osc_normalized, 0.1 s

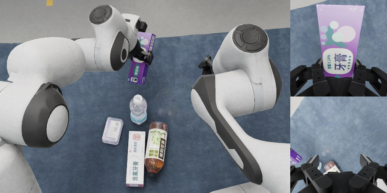R 347 -263 323, 22 -4 -97, -75 -64 -15, 85. L 568 -62 158, 12 -34 -93, -50 -83 24, 51. Camera -117 4 1195, 46 -5 -89, -12 -99 0

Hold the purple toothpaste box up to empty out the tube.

[0.016, -0.011, 0.019, -0.014, -0.052, 0.156, -1.00, -0.018, -0.067, 0.127, -0.126, -0.110, -0.040, -0.20]
